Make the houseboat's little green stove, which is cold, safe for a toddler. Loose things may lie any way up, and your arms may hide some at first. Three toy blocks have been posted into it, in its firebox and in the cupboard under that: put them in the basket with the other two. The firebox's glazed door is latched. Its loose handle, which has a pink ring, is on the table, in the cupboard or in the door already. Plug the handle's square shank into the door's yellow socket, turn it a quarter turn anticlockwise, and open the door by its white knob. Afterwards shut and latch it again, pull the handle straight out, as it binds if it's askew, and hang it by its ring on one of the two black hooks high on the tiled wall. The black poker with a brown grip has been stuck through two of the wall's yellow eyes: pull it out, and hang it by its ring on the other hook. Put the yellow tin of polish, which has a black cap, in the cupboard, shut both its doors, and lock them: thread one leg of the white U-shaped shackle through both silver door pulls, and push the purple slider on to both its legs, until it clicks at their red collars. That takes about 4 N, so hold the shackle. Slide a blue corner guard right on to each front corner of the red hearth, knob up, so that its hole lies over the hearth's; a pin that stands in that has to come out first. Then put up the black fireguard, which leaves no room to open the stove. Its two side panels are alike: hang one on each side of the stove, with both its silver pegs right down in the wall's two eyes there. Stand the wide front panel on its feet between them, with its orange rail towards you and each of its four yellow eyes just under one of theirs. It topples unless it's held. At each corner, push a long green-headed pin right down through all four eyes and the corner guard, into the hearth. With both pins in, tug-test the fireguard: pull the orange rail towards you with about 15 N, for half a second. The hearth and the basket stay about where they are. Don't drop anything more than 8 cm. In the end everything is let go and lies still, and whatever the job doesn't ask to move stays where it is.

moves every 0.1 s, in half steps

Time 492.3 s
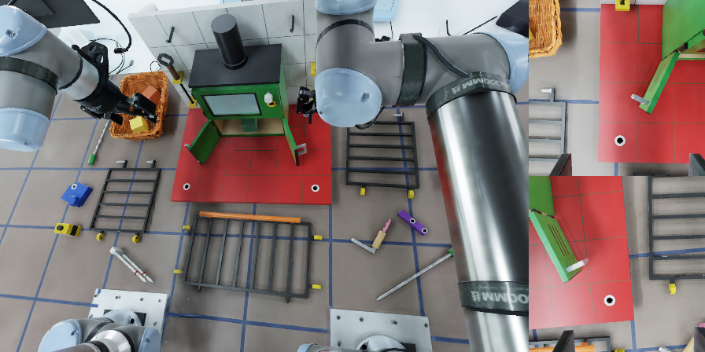C566 R515640339499600503599501486087 L400633348502599516600499495088

L502510528524500499493
L503522554548502497493
L505530578570502496484
L506534594586502495485
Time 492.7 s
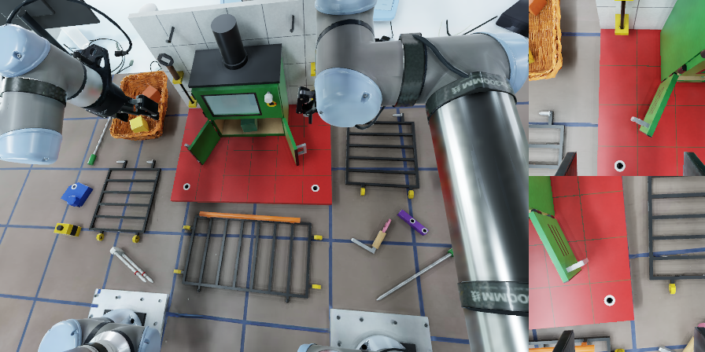C566 R515640339499600503599501486087 L400635354503595531600499494081

L506536598592502494482
L506534598594502494483
L506532594592502494483
L506532592590500494483
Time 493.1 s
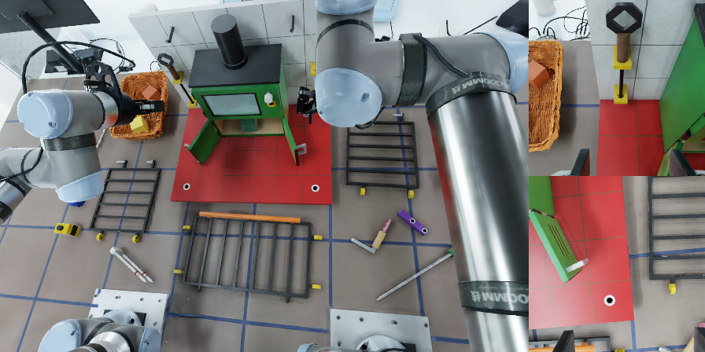C566 R515640339499600503599501486087 L401640367506576565600499493063

L503532588588500495483
L503532586586500497484
L503532584584500497491
L503532582584500497492
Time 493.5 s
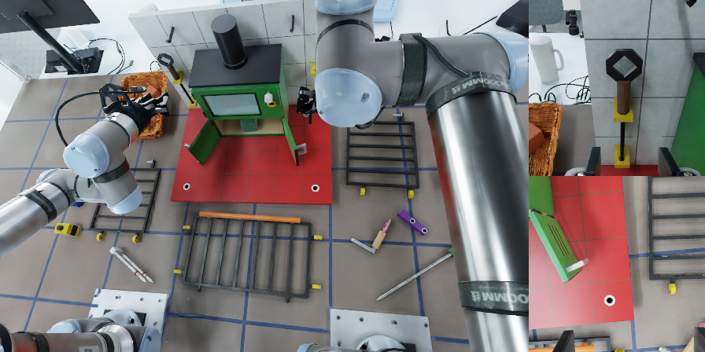C566 R515640339499600503599501486087 L402644378507547588600499492047

L502524558564500498500
L500516536544500497500
L499510516524500499500
L499506508512500499500
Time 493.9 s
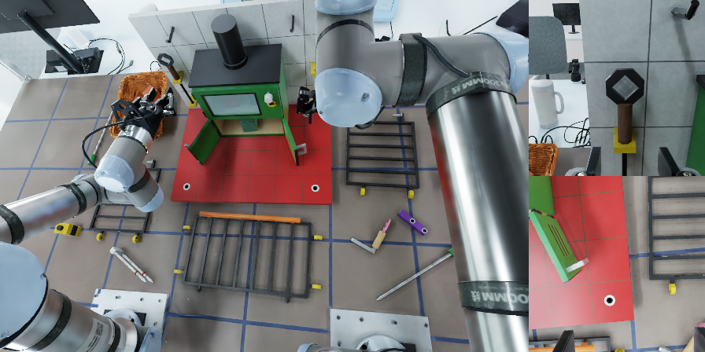C566 R515640339499600503599501486087 L402646384507527596600500492047

L498504504
hold
hold
hold
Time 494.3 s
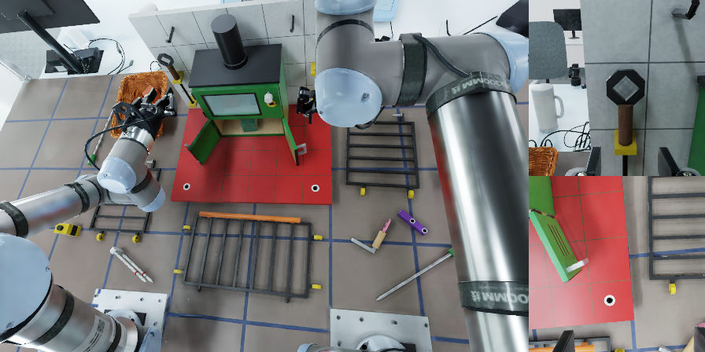C566 R515640339499600503599501486087 L402646384508525596600500492047

hold
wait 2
L504506526
L505510552
L507518588498500500500
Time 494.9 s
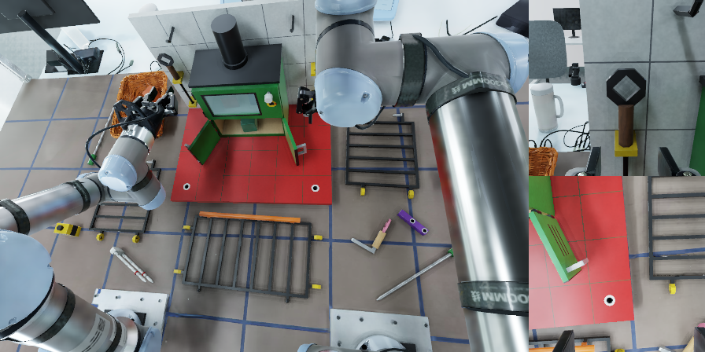C566 R515640339499600503599501486087 L402647387508526596600500492047

L509526614
L509528614
L509528606498502498500
L508524592
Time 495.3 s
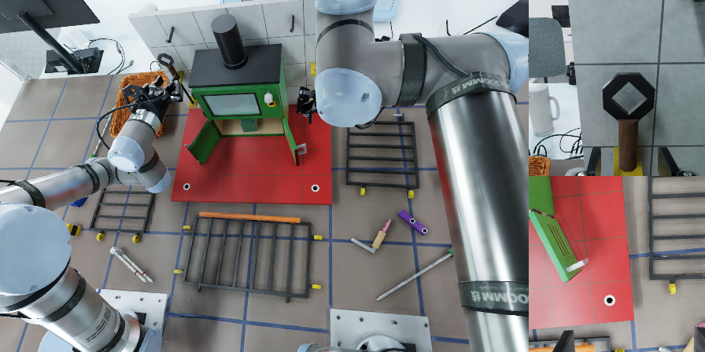C566 R515640339499600503599501486087 L403650400508527596600500492047

L507522578
L504516558
L503512542
L502508526
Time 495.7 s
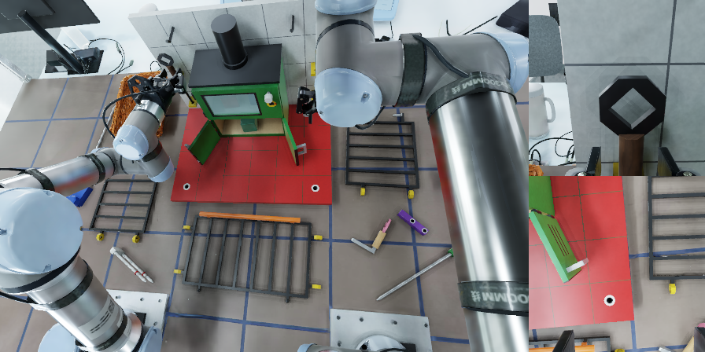C566 R515640339499600503599501486087 L404652407509527596600499491047

L501504516
L500502508
L500500504
hold
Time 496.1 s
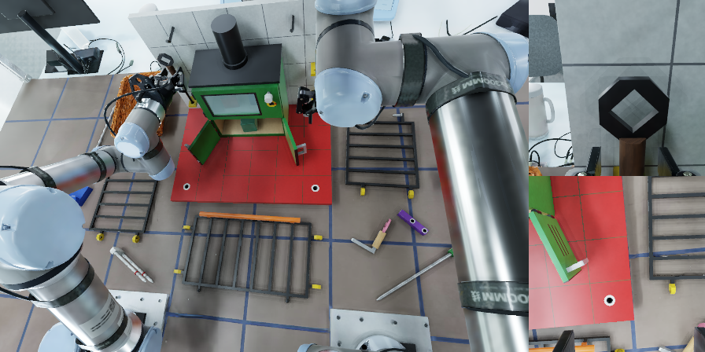C566 R515640339499600503599501486087 L404653409509527596600499491047

L500500502500500500460
L500500502500500500460
L500500502500500500460
hold
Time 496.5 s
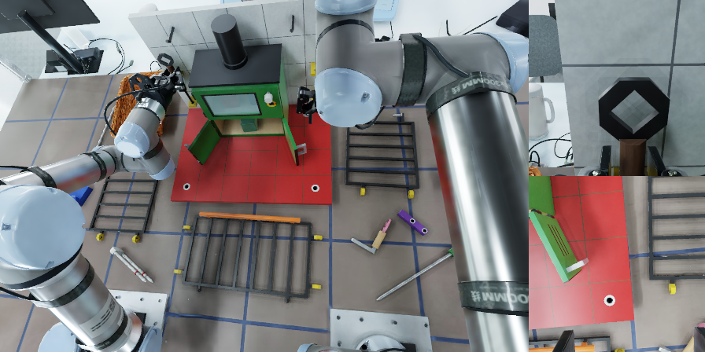C566 R515640339499600503599501486087 L404653409509527596600499491025

L500500500500500500470
L500500500500500500482
L500500500500500500482
L500500500500500500482
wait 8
L500476500
L500452500
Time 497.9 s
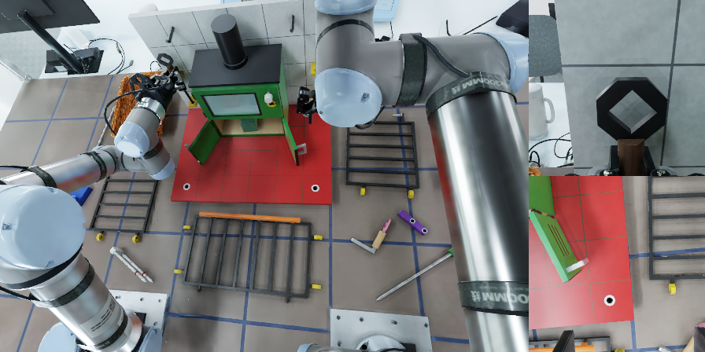C566 R515640339499600503599501486087 L404652409509527596600499491018

L500426498
L500406498
L500398498
L502394498
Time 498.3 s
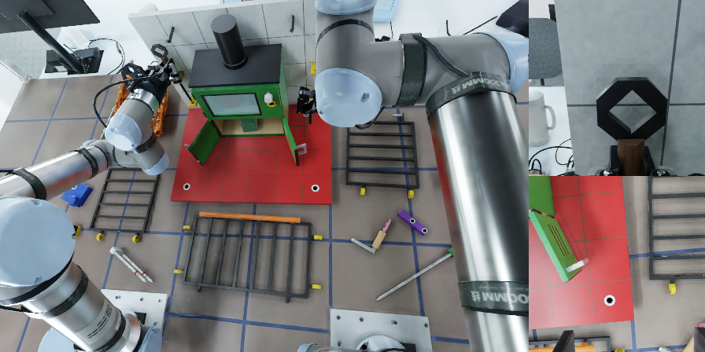C566 R515640339499600503599501486087 L404643409509528596600499491018

L502392498
L502392498
L502392498
L500392498
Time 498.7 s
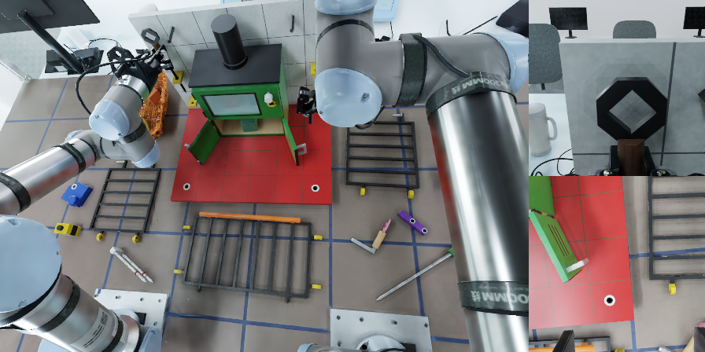C566 R515640339499600503599501486087 L404631409509528596600499491018

L500390498
L500390498
L500388498
L502386498
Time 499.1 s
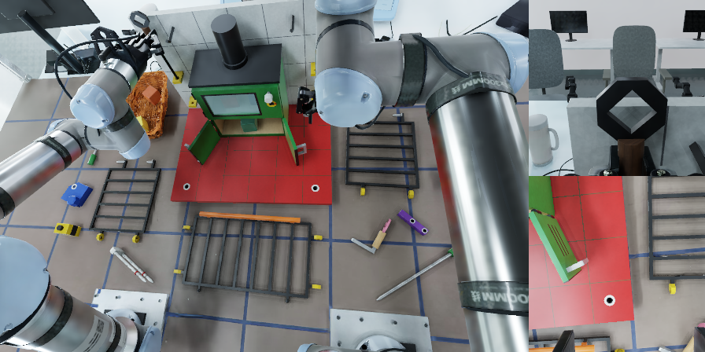C566 R515640339499600503599501486087 L404618409509528596600499491018

L504364496502498500490
L506344494
L511318487
L515300481
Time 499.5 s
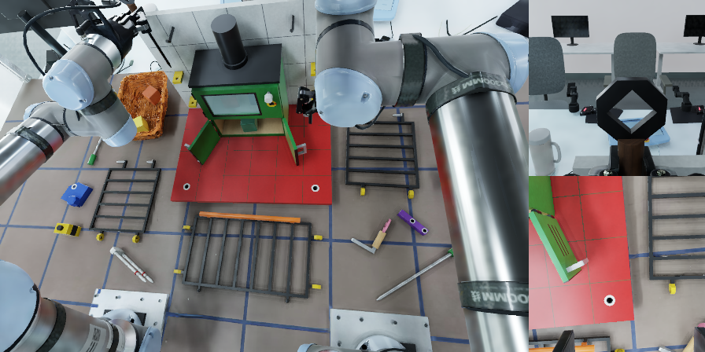C566 R515640339499600503599501486087 L404601409508527596600499492018

L534340460
L550388439502498502490
L556484430
L556566430
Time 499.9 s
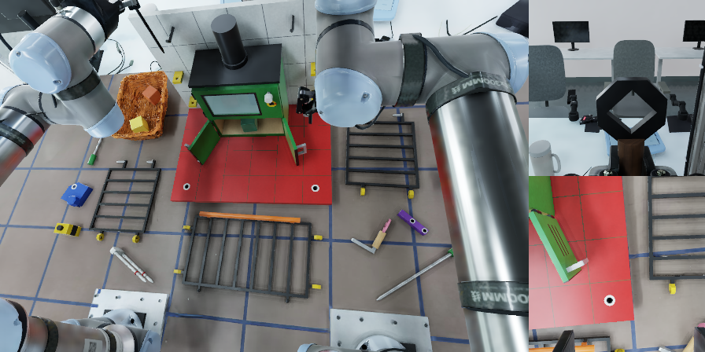C566 R515640339499600503599501486087 L409587404507527596600500493018

L546634437
L539674443
L533696452
L527710456
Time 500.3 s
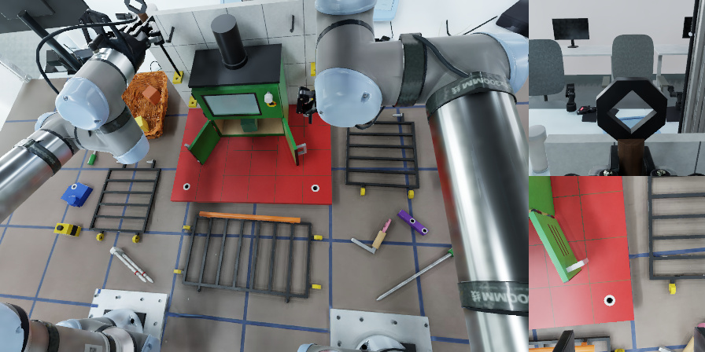C566 R515640339499600503599501486087 L414606397507526596600500493018

L522698463
L518682467
L512632475
L507586484
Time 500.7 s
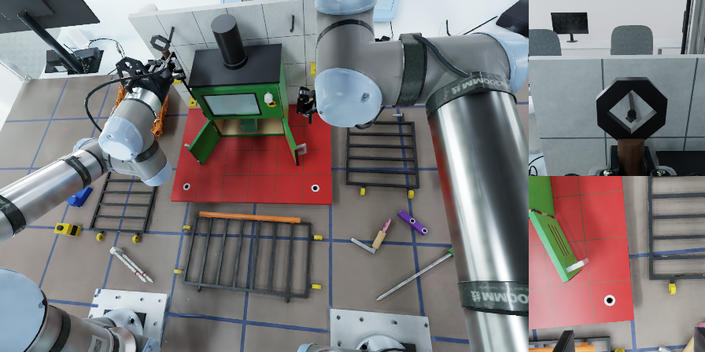C566 R515640339499600503599501486087 L416627393507526596600500493018

L505548490
L502524494
L502512496
L502506498
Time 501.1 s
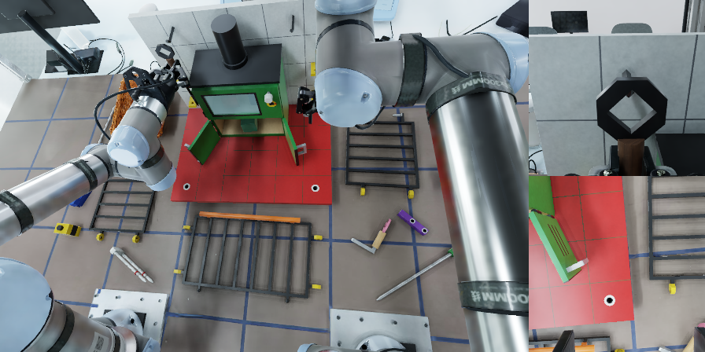C566 R515640339499600503599501486087 L417631392507526596600500493018

hold
hold
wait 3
L501498512502504500490
L503498524502508500490
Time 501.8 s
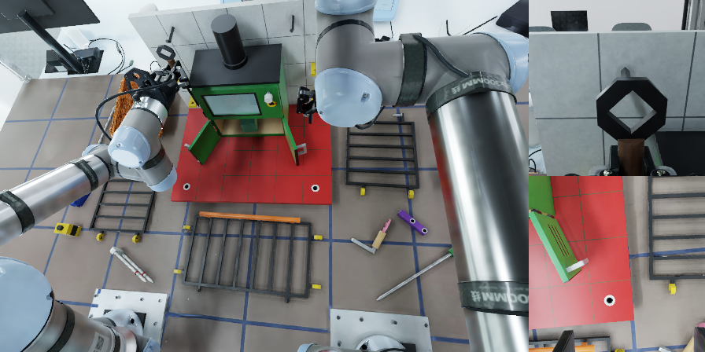C566 R515640339499600503599501486087 L417632392507526596600500493018

L504496540502508500490
L505496550502506500490
L506496558
L504498562
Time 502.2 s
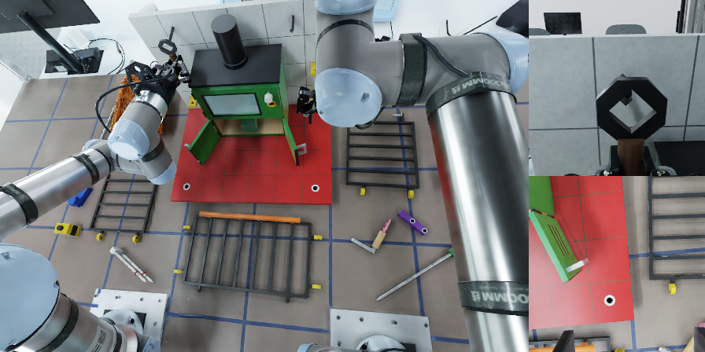C566 R515640339499600503599501486087 L418632398510526596599500490018

L504500560
L504500558
L503506544
L502512532
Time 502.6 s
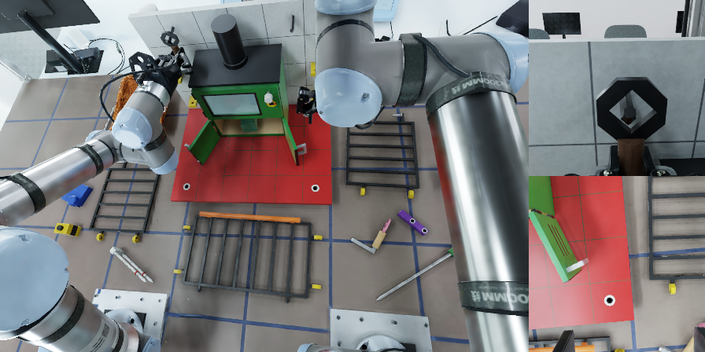C566 R515640339499600503599501486087 L418632404510526596599500490018

L499518520
L499522512
L498518506
L498512504
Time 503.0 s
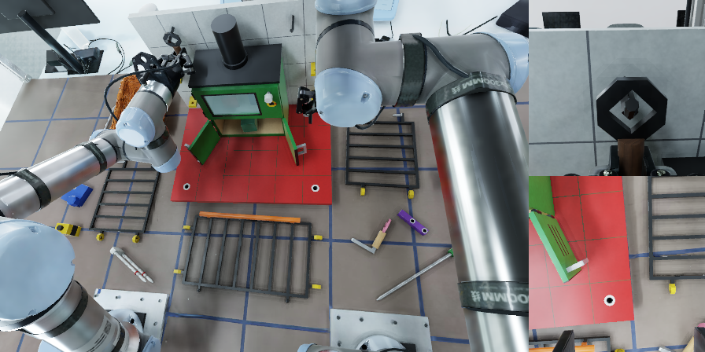C566 R515640339499600503599501486087 L418634406510526596599500490018

L500506502
hold
hold
L498502500500500500528
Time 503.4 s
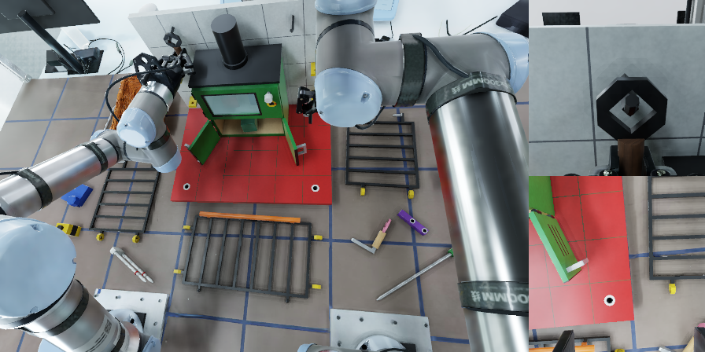C566 R515640339499600503599501486087 L419635406510525596599500490018

L498500500500500500528
L500500500500500500528
L500500498500500500528
L496492474500500500517
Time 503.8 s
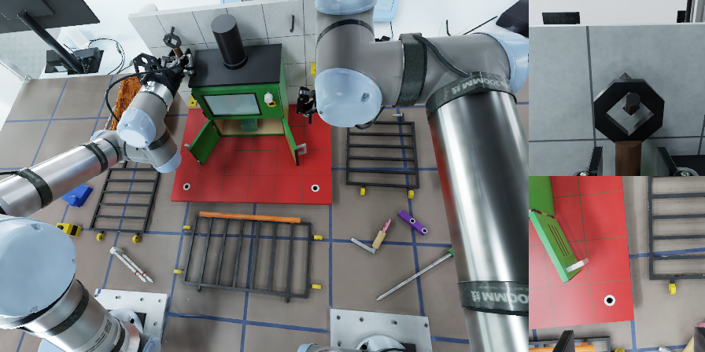C566 R515640339499600503599501486087 L418635406510526596599500490045

L495486448
L490472408
L488460376
L489466394
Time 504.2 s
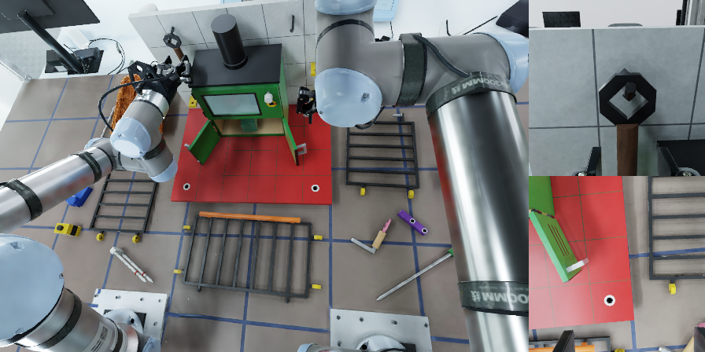C566 R515640339499600503599501486087 L417633397510526596599500490046

L493474422
L495484454
L499490476
L499492488
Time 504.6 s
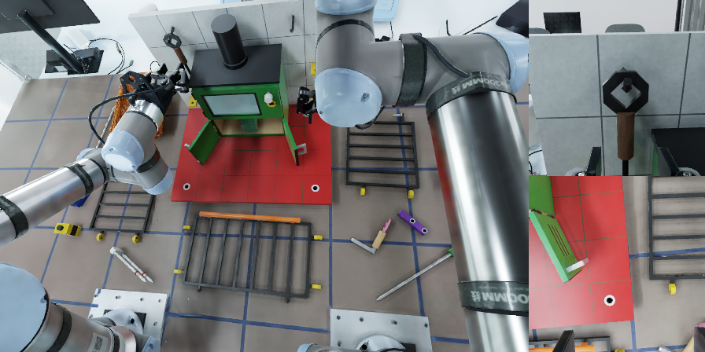C566 R515640339499600503599501486087 L417631390510526596599500490046

L500494494
L500494496
L500496500
hold
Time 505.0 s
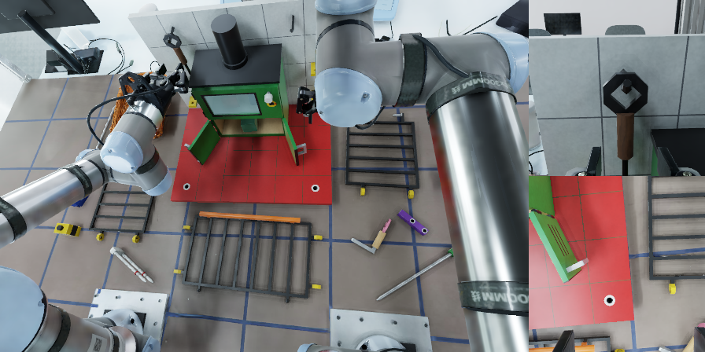C566 R515640339499600503599501486087 L416630389510525596599500490046

hold
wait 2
R516520493505478510492
R529538484507458520492
R545558477512436531482
